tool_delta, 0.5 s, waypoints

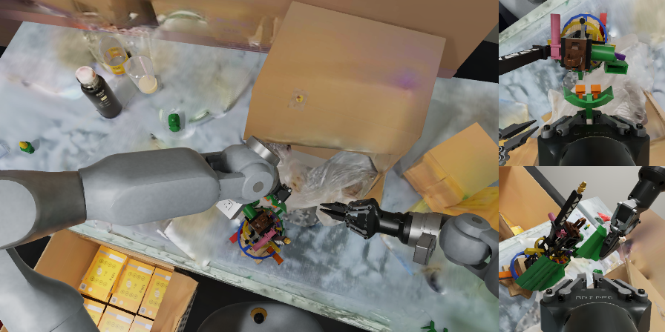R 173 884 219, -88 36 32, -2 -69 72, 11. L 76 882 265, 29 94 18, -70 8 71, 9. Camera 1158, 0 94 34, 100 0 0

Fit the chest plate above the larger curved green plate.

R472468506501499503501 L508484518495508507491
